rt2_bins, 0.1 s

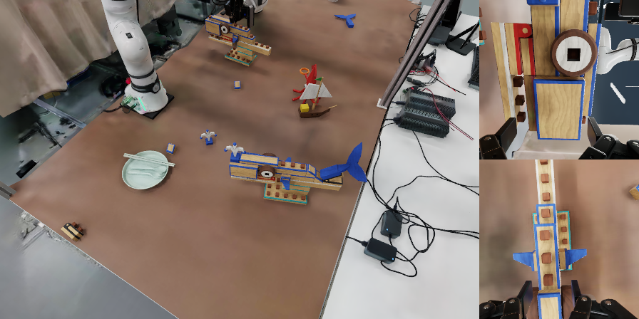R 163 5 219, 2 -1 -100, -8 -100 0, 50. L 40 76 137, -26 -97 -1, 1 -1 100, 83. Camera 838 -1160 901, -28 50 -82, 88 48 -1

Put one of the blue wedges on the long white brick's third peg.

0 132 120 124 127 128 120 111 129 129 128 128 128 128 13
